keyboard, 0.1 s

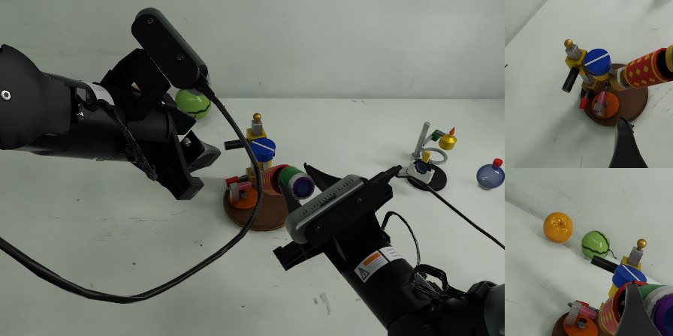R 61 356 364, -46 2 89, 83 -35 44, 32. L -56 277 348, 48 62 62, 58 30 -76, 42. Camera 527, 1 67 74, 100 -1 0

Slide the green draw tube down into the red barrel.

R> x32 L> x1
